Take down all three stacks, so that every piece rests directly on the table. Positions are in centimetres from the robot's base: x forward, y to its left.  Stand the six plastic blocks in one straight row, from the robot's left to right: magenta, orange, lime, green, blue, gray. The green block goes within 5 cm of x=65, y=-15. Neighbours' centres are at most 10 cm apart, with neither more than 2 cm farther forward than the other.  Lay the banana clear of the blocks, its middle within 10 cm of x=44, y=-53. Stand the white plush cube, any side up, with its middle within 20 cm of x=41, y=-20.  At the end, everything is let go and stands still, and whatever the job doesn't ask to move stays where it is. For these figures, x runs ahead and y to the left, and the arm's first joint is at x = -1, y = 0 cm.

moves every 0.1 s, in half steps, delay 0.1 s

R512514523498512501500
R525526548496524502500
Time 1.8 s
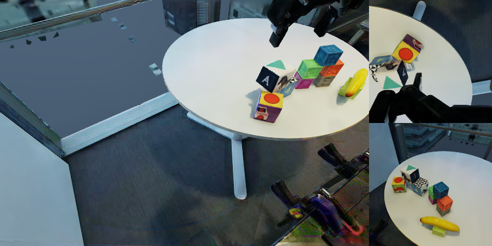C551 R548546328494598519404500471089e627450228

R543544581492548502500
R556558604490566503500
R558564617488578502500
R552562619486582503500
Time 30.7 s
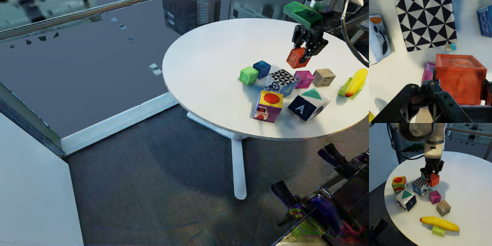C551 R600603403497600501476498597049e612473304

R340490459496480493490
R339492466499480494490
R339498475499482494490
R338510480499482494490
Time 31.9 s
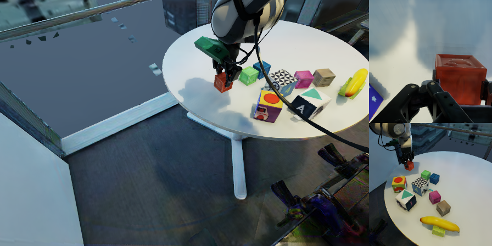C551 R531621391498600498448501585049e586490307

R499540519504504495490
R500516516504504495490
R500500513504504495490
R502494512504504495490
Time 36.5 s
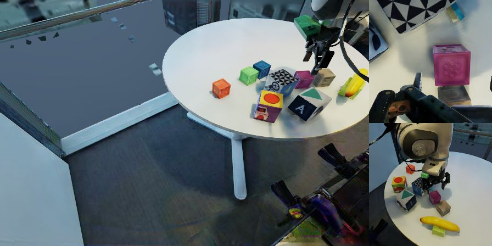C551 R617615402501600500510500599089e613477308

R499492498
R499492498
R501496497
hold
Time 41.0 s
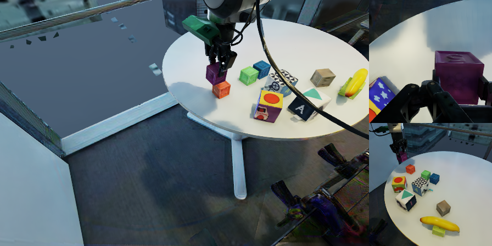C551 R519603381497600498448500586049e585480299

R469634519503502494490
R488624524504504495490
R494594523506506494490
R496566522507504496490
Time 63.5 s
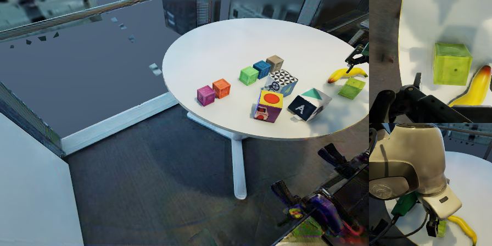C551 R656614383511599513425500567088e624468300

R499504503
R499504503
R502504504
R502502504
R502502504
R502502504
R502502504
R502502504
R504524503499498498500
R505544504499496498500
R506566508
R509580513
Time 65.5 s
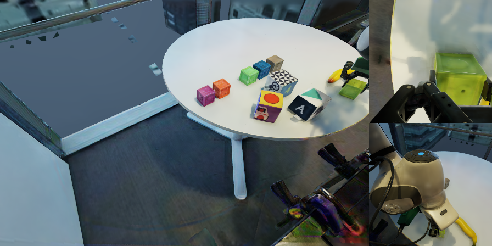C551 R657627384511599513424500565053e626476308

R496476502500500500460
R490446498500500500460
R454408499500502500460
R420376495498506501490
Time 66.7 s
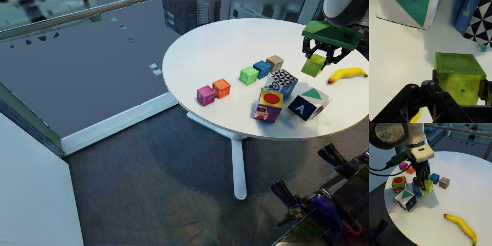C551 R605601390510599512433497574049e604464292

R336486540498524492490
R334494546498524492490
R331504549498524492490
R331512552498524492490
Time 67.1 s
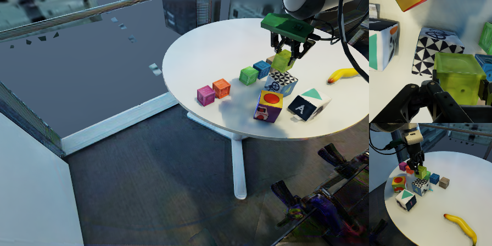C551 R581598394510599511439498579049e596467292

R335532552498522492490
R339552552499520494490
R378588543499516494490
R415616536499512494490
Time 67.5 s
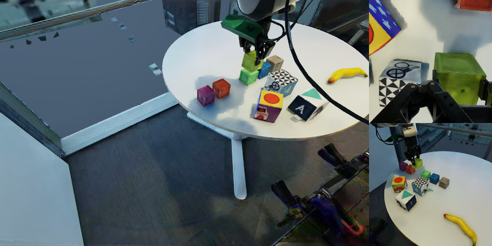C551 R553602400512599509445499584049e584479297

R460628526499510494490
R486628521501510493490
R495602521503508496490
R496578518504506498490
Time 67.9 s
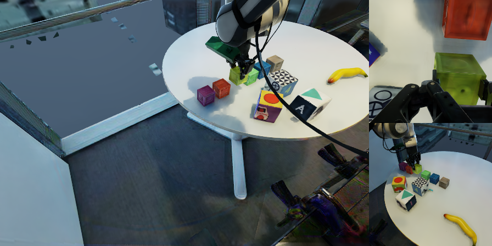C551 R548619401514599508447501585049e578490302

R495544516503506501490
R493520513503506501490
R494506510503506501490
R493500508502506499490
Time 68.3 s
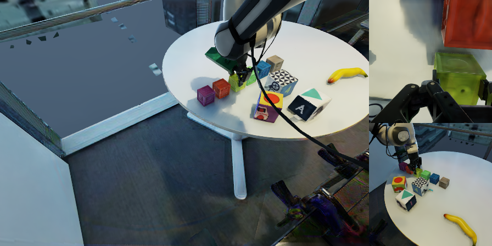C551 R548626402515599508447501585049e576496305

R496502505502506499490
R497504504500506500490
R498504501
R501504502
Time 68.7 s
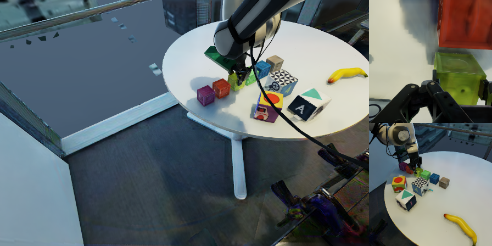C551 R548626403514599509448500585049e576496305

hold
hold
hold
hold
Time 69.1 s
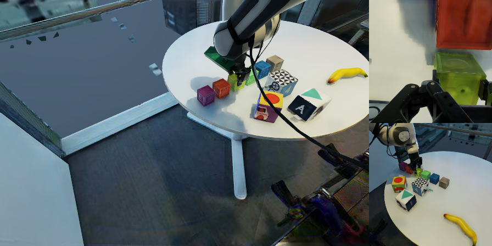C551 R548627403514599509449500586049e576497306

hold
hold
hold
hold
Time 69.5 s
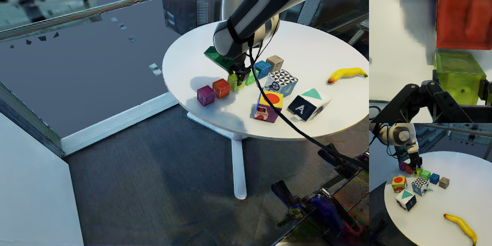C551 R548627403515599508449500586049e576497306

R502498499502500499540
R502498499502500499540
R501472497502500499540
R499444498500500500532
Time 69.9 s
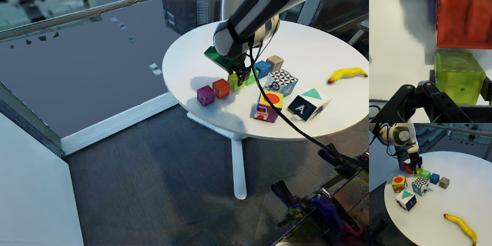C551 R548627403515599508449500586061e576497305

R501406497500500500523
R502376495500500500514
R504374491500500500505
R507384487
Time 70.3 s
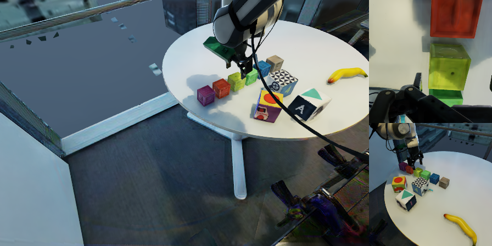C551 R547616405515599509449500586088e578492304

R509426479
R511462478
R510490476
R511500478
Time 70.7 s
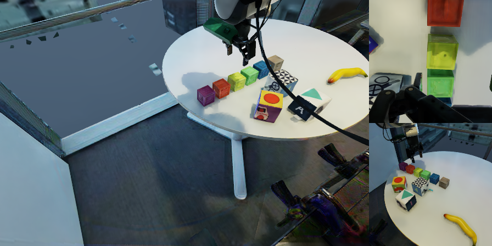C551 R546604405514599509449499586088e580486301

R510500481
R508498485
R505494488
R502492492
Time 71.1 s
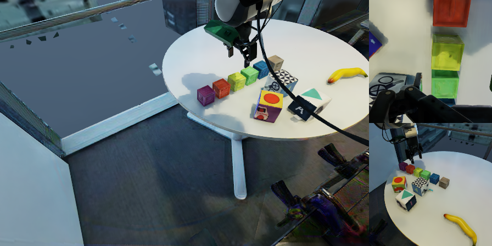C551 R547605404515598508449501586088e580485300

R501494497
hold
hold
R499504503
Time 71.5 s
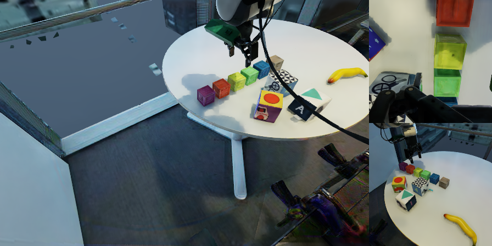C551 R548603403515598509449500586088e580484299

R497504504
R497502504
R497502504
R496502502
R496502502
R496502502
R496502502
R496502502
R496502502
R496502502
R497502504
R497502504
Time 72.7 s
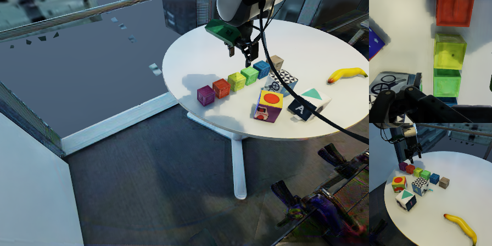C551 R548604403515598509449500586088e580484299

R497502504
hold
hold
hold
hold
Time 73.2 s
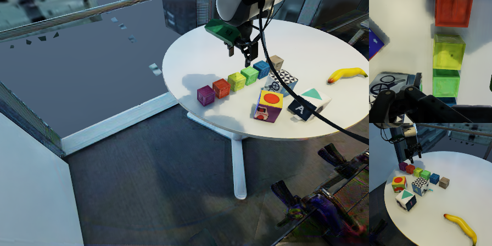C551 R548604403515598509449500586088e580484299

done
